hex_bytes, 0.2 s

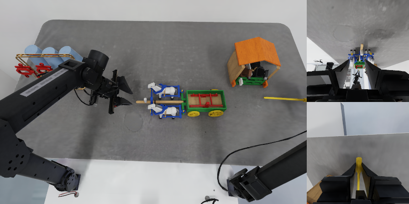R 645 664 319, 3 95 31, -6 31 -95, 14. L -102 596 300, 61 80 0, 0 -1 100, 43. Camera 717, -2 90 43, 100 2 0

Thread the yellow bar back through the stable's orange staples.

8A27508428F57F77F8FFF80E7D27B77FA80D806825
